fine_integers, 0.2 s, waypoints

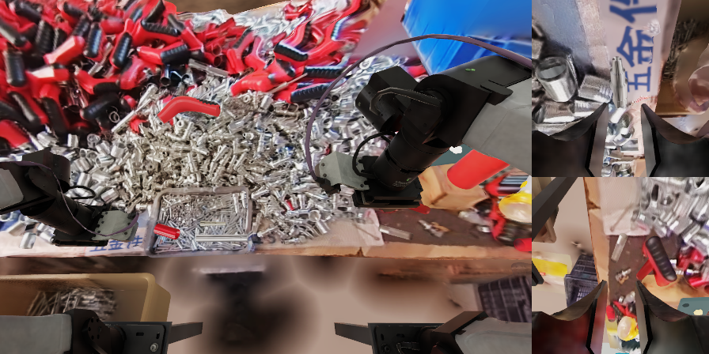R 241 -215 186, -3 5 -100, 100 1 -3, 28. L 216 424 42, -2 0 -100, -100 2 2, 33. Camera 57 3 598, 49 1 -87, 0 -100 -1
24069,-21534,18588,-21658,-21935,-279,2832,21609,42358,4190,21878,-22323,-162,3312

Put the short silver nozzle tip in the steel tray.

24115,-21532,18593,-21775,-21958,-251,2826,21631,42661,3860,22082,-22209,-45,3282
